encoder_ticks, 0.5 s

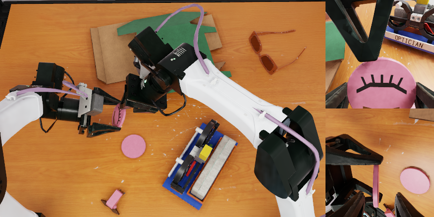R joints 43 121 107 -54 -28 48, 305 90 138, -7 58 -81, -1 -82 -58, 34. L joints -4 101 54 -33 70 81, 295 126 104, 0 -94 -35, -100 1 -2, 67. Camera -7 -6 850, 40 2 -92, 0 -100 -2
2533,3422,3263,1438,1728,2594,34,2007,3197,2666,1674,2841,2965,67

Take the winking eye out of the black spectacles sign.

2532,3413,3276,1423,1717,2583,35,2017,3202,2664,1672,2841,2960,62
